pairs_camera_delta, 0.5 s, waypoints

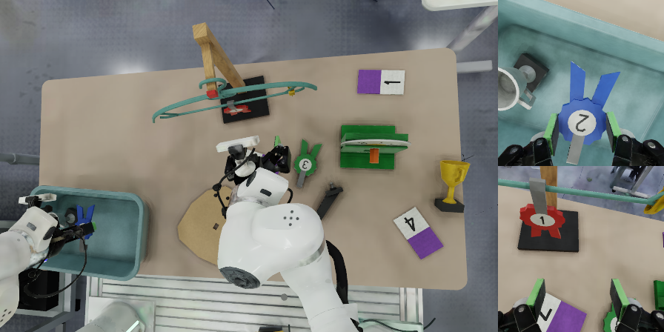R 28 -55 754, 12 -70 70, 94 -14 -31, 80. L -448 172 861, 14 -3 99, 95 -28 -14, 58. Camera 860, -19 -6 -98

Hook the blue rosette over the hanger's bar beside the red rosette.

R: position x=+110 y=+63 z=+21 rotation rx=-20.6 ry=-6.4 rz=+14.1 grip=+1 | L: position x=+26 y=-32 z=-79 rotation rx=+12.0 ry=-3.5 rz=+25.1 grip=-40
